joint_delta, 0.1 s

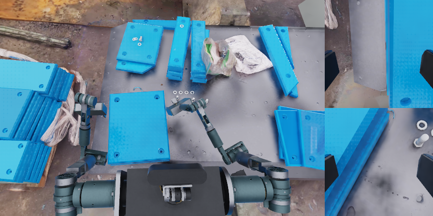R joints -72 94 63 -89 9 77 -2, 521 -49 145, 41 30 -86, 51 -86 -5, 80. L joints -109 -87 102 -116 -10 133 -18, 427 418 249, 1 -2 -100, 0 -100 2, 80. Camera 27 42 1396, 36 -2 -93, -3 -100 1

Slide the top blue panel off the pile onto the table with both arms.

R495547427551480392503500
